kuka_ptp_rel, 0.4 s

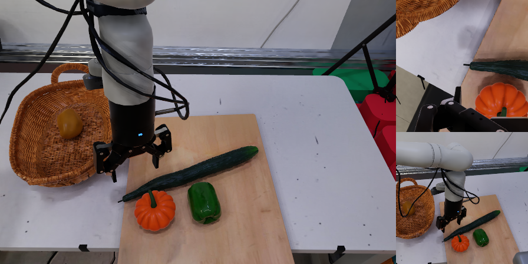R joints 72 80 121 -97 -20 -75 90, 364 63 124, -15 5 -99, 83 -53 -15, 87. Camera 149 -203 627, 57 31 -76, 49 -87 1

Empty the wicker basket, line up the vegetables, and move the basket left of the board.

PTP_REL {A1 0.76, A2 -6.29, A3 -3.75, A4 -1.25, A5 -4.98, A6 0.72, A7 -4.39}
GRIP(87.9)
